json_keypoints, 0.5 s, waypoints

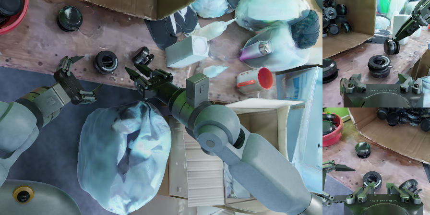R 514 -120 108, 54 35 -77, 55 -83 1, 26. L 501 -38 40, 63 -64 -43, -72 -70 0, 83. Camera 255 240 858, 19 -51 -84, 8 -84 53
{"right": {"points": [449.1, -162.1, 199.8, 500.9, -100.6, 107.9, 526.4, -138.8, 108.1]}, "left": {"points": [425.6, 39.2, 92.4, 464.1, -74.2, 40.2, 538.0, -2.1, 40.3]}}

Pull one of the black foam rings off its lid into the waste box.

{"right": {"points": [478.6, -144.0, 155.0, 529.6, -82.2, 62.7, 555.0, -120.4, 62.6]}, "left": {"points": [457.3, 4.9, 71.5, 495.3, -108.5, 19.2, 569.3, -37.0, 19.1]}}
